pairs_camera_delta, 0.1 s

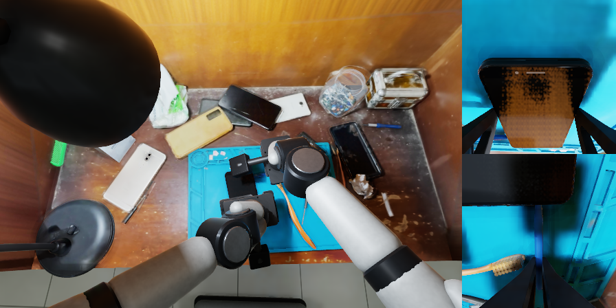R 109 42 640, 3 36 93, -18 -92 36, 6. L 35 123 609, -5 4 100, -98 18 -6, 69. Camera 635, -1 -37 -93

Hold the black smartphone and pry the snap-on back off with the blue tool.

R: position x=-6 y=+0 z=-2 rotation rx=-0.1 ry=-0.5 rz=-0.3 grip=-5 | L: position x=+0 y=+0 z=+0 rotation rx=-0.1 ry=+0.0 rz=-0.3 grip=-20
